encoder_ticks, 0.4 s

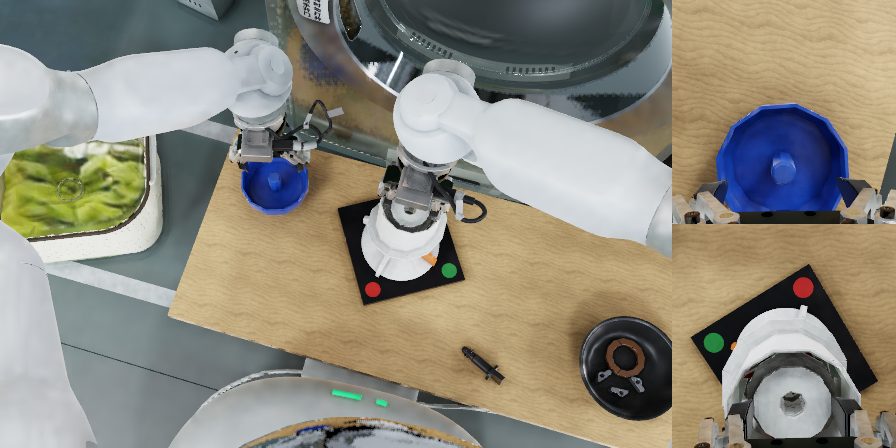R joints 31 75 -83 82 -8 20 -65, 470 5 311, 0 0 -100, 1 100 0, 56. L joints -25 -54 95 -72 20 -30 46, 516 242 209, 0 0 -100, -24 97 0, 82. Camera 105 22 1264, 31 8 -95, 26 -97 0
2406,2904,1103,2982,1955,2277,1307,56,1761,1436,3124,1225,2274,1704,2569,82

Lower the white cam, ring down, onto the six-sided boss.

2397,2903,1103,2977,1946,2276,1311,42,1761,1436,3124,1225,2274,1704,2569,83
